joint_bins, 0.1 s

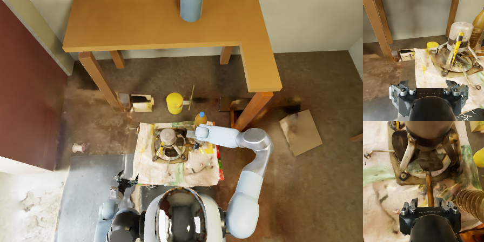R joints 23 63 -96 80 58 -38 -21, 469 -106 85, 4 11 -99, 98 -18 2, 53. L joints 112 -67 -49 -113 -20 9 21, 289 326 145, 78 -22 -59, -26 -97 1, 103. Camera 52 -8 1503, 39 -1 -92, -4 -100 -1

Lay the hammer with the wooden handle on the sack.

128 132 127 124 127 128 124 128 128 128 128 128 128 128 128 255
